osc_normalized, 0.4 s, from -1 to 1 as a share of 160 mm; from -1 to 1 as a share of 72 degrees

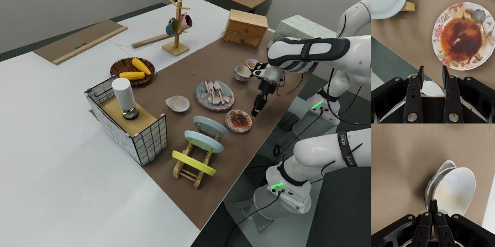R 471 -24 68, 60 4 -80, 80 5 60, 2. L 300 321 120, -19 52 -83, 27 -79 -56, 33. Camera 263 988 723, 31 -50 -81, -74 -66 11

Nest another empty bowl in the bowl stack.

[0.003, 0.002, 0.000, 0.000, 0.000, 0.000, 0.61, 0.000, 0.000, 0.000, 0.000, 0.000, 0.000, 0.25]
